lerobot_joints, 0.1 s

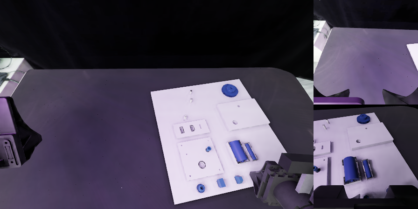R joints -8 56 16 0 0 0, 258 -287 26, 77 -11 -63, -14 -99 0, 25. L joints 1 71 71 -42 -1 1, 332 256 214, 74 2 -68, 1 -100 -2, 73. Camera 215 6 491, 55 -5 -84, -8 -100 1
{"right_j1.pos": -8.2, "right_j2.pos": 55.8, "right_j3.pos": 16.4, "right_j4.pos": 0.3, "right_j5.pos": -0.4, "right_j6.pos": 0.2, "right_grip.pos": 34, "left_j1.pos": 0.5, "left_j2.pos": 71.4, "left_j3.pos": 70.9, "left_j4.pos": -41.8, "left_j5.pos": -0.8, "left_j6.pos": 0.8, "left_grip.pos": 99}

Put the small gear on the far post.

{"right_j1.pos": -7.8, "right_j2.pos": 54.3, "right_j3.pos": 18.2, "right_j4.pos": -2.6, "right_j5.pos": 0.1, "right_j6.pos": 0.2, "right_grip.pos": 34, "left_j1.pos": 0.5, "left_j2.pos": 71.4, "left_j3.pos": 70.9, "left_j4.pos": -41.8, "left_j5.pos": -0.8, "left_j6.pos": 0.8, "left_grip.pos": 100}
